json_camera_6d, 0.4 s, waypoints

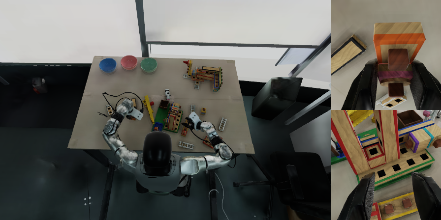R 122 72 1150, -72 -20 67, 60 -66 45, 42. L -226 43 1184, -6 42 90, -45 80 -40, 31. Camera 1139, 2 -48 -88
{"right": {"position": [0.122, 0.072, 1.150], "rotation": [-0.351, -0.726, -0.591, 0.604, -0.658, 0.450], "gripper": 0.042}, "left": {"position": [-0.226, 0.043, 1.184], "rotation": [0.890, 0.432, -0.143, -0.451, 0.797, -0.402], "gripper": 0.031}}

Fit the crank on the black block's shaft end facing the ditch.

{"right": {"position": [0.110, 0.070, 1.128], "rotation": [-0.211, -0.622, -0.754, 0.463, -0.743, 0.483], "gripper": 0.040}, "left": {"position": [-0.142, 0.030, 1.159], "rotation": [0.855, 0.119, -0.504, -0.359, 0.839, -0.410], "gripper": 0.000}}
